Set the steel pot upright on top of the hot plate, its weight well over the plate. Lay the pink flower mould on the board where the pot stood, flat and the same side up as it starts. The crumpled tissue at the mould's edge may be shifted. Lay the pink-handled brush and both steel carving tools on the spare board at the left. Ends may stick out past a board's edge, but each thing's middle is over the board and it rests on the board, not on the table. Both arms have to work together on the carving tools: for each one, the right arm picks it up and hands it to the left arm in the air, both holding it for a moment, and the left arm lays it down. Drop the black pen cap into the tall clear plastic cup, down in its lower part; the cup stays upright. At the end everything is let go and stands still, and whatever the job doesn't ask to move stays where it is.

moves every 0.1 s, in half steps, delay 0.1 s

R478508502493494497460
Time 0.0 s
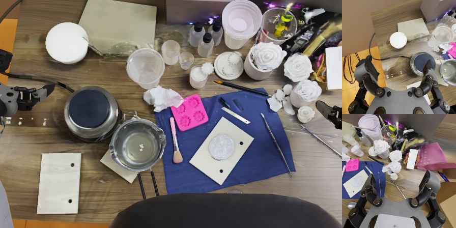C575 R592703315485558580598498520121e583698196 L422697322520558579595508469121e429696210

R454514507487490494460
R423522513478482490460
R401528517473476485460
R388530521470474483463e537482574
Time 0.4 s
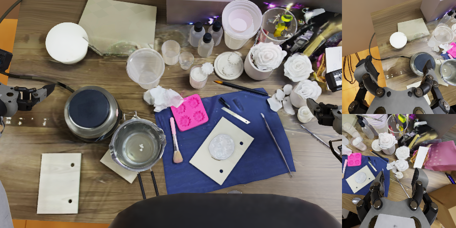C575 R578709316481572567595495531063e585698204 L422697322520558579595508469121e429696210

R384530520469472486477e537476589
R387534517468472482492
R388534521468474484500
R384540522471474487500e529446611
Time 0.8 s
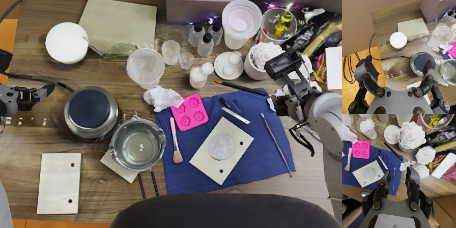C575 R557716319479586547588496547041e588694219 L422697322520558579595508469121e429696210

R402550521474476482500e512444608
R420562519483484487500
R428570520491492494500
R443562511496496499500
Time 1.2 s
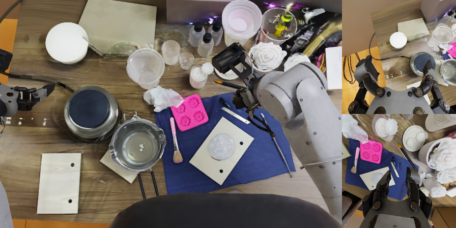C575 R538727323482593531581497558041e588687236 L422697322520558579595508469121e429696210

R458548504e493492518
R480524502e509488513
R502508502
R505498503
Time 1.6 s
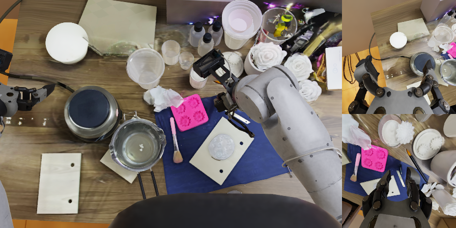C575 R531735324481594529580497560041e585686239 L422697322520558579595508469121e429696210

hold
hold
hold
R500528502500488500481
R500556502500474500481
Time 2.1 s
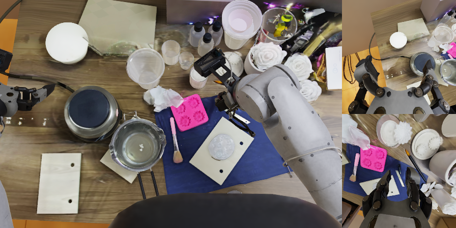C575 R530736324481594529579497561037e585686239 L422697322520558579595508469121e429696210

R506560497498480498489
R506546497498490498500
R500524500
R500510500e507492507
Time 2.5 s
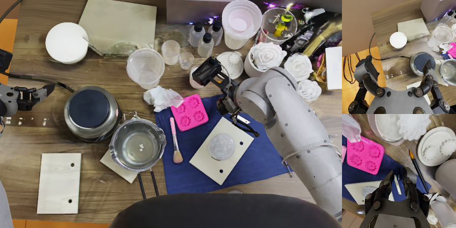C575 R531746324478594526571497570023e586686240 L422697322520558579595508469121e429696210

R496502501500500500478e510490508
R502502502500500498478
R502502502502500500489
R500500500500500500494
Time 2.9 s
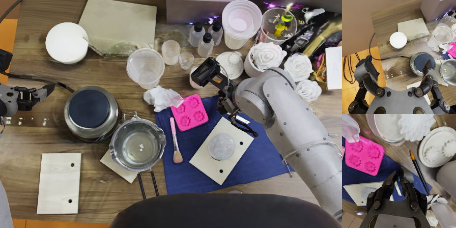C575 R531747324478594526571497570007e586685241 L422697322520558579595508469121e429696210

R502500498500500500494
R500500500500500500494
hold
hold
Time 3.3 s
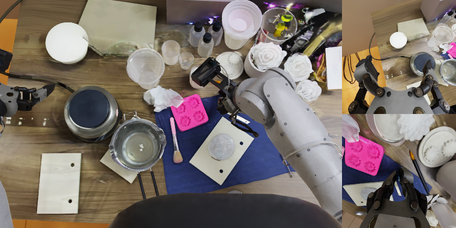C575 R531747324478594526571497570007e587684241 L422697322520558579595508469121e429696210

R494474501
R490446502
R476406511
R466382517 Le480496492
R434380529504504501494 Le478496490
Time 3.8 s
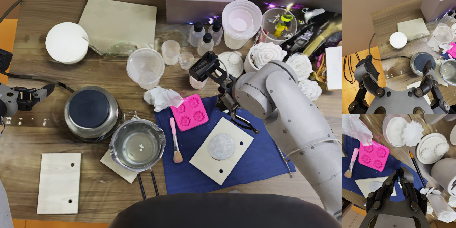C575 R529735324479595525572498570007e586682244 L422697322520558579595508470121e428696209

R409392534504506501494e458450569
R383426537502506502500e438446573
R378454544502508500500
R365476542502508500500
